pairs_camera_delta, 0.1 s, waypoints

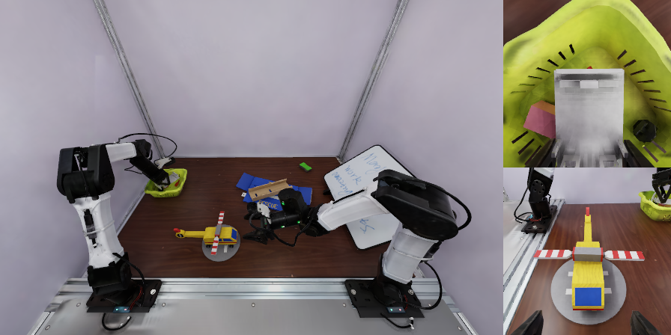R -16 211 606, -94 28 21, -1 -62 78, 74. L -441 67 863, 20 56 81, 82 36 -45, 55. Camera 651, -1 -78 -63

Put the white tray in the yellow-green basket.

R: position x=+0 y=+0 z=+1 rotation rx=+0.2 ry=+0.1 rz=+0.2 | L: position x=+0 y=+9 z=+8 rotation rx=-0.4 ry=-0.3 rz=+0.1 grip=-41
